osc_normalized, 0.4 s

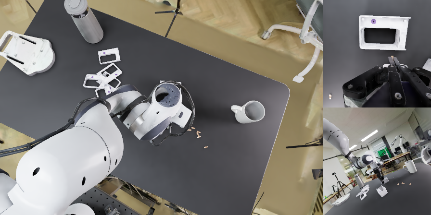R 530 -104 71, -2 1 -100, 72 69 -1, 4. Camera 400 -163 964, 18 9 -98, 47 -88 0

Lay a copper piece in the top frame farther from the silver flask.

[-0.008, 0.149, -0.018, 0.000, 0.000, 0.006, 0.99]
